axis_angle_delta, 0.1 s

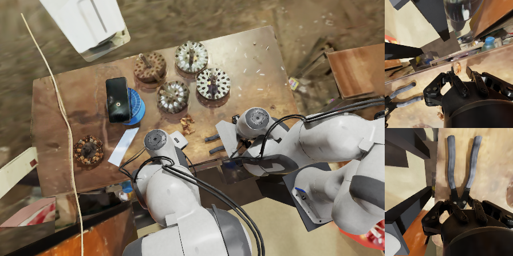R 307 -72 12, 0 0 -100, 100 -3 0, 49. L 310 236 17, -18 1 -98, 48 88 -7, 43. Camera 241 167 1133, 15 -6 -99, -39 -92 0

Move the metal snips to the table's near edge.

right position: -0.1 0.0 0.0; rotation: 0.01 -0.18 -0.98 0.3; gripper: 0.9
left position: -0.1 -0.1 -0.1; rotation: 0.25 0.94 0.22 0.2; gripper: 4.2
